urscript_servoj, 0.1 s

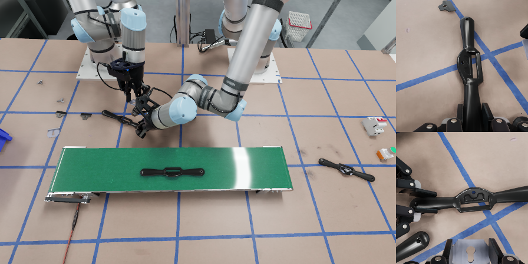R joints 111 -98 154 -164 -106 -314, 293 -198 61, 36 -16 -92, -47 -88 -3, 43. L joints -117 -125 -109 -32 48 85, 379 -172 15, -28 -61 -74, -91 41 1, 25. Camera 808 13 706, -50 7 -86, 3 100 6
servoj([1.9374, -1.7048, 2.6841, -2.8636, -1.8585, -5.4725]) # right
rq_move(130) # right
servoj([-2.0335, -2.1768, -1.8986, -0.5659, 0.8390, 1.4865]) # left
rq_move(183) # left

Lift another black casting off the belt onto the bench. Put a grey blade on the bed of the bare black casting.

servoj([1.9864, -1.6211, 2.7277, -3.0961, -1.9821, -5.5262]) # right
rq_move(247) # right
rq_move(255) # left
